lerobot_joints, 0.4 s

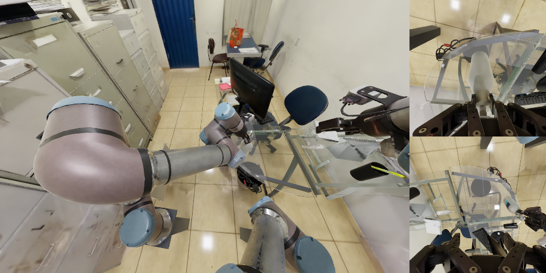R joints 44 -127 111 -95 -71 -40, 370 -369 433, 48 -2 -88, 3 100 -1, 87. L joints 40 -74 110 -158 -102 20, 482 -153 196, 17 -55 -82, 96 30 0, 28. Camera 57 26 771, 58 12 -80, 13 -99 -5
{"right_j1.pos": 44.0, "right_j2.pos": -127.3, "right_j3.pos": 110.7, "right_j4.pos": -94.5, "right_j5.pos": -71.0, "right_j6.pos": -40.3, "right_grip.pos": 99, "left_j1.pos": 39.7, "left_j2.pos": -74.1, "left_j3.pos": 109.7, "left_j4.pos": -158.1, "left_j5.pos": -102.4, "left_j6.pos": 19.8, "left_grip.pos": 32}

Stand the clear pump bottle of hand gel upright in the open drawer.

{"right_j1.pos": 44.0, "right_j2.pos": -127.3, "right_j3.pos": 110.7, "right_j4.pos": -94.5, "right_j5.pos": -71.0, "right_j6.pos": -40.3, "right_grip.pos": 100, "left_j1.pos": 39.6, "left_j2.pos": -76.3, "left_j3.pos": 108.1, "left_j4.pos": -154.3, "left_j5.pos": -102.4, "left_j6.pos": 19.8, "left_grip.pos": 0}
